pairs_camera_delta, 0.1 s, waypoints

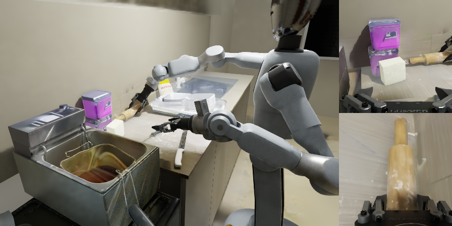R -232 -9 1393, -60 80 3, -79 -59 18, 51. L -39 43 942, -73 2 68, 65 -26 71, 102. Camera 685, 0 -93 -37

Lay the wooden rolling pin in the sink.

R: position x=+9 y=-60 z=-28 rotation rx=+0.0 ry=-0.2 rz=+0.9 grip=-15
